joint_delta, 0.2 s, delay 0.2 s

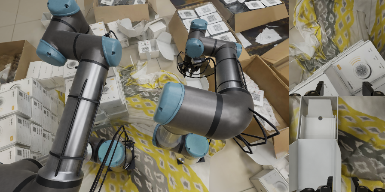R joints 67 -92 110 -97 -95 -21, 414 -253 193, -21 0 -98, 2 100 0, 33. L joints 72 -114 99 -84 -92 -83, 370 210 412, 13 -8 -99, -90 41 -15, 66. Camera -111 41 973, 46 -2 -89, -9 -100 -2

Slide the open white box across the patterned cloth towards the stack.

R504511497501496505501 L539536482509394231491
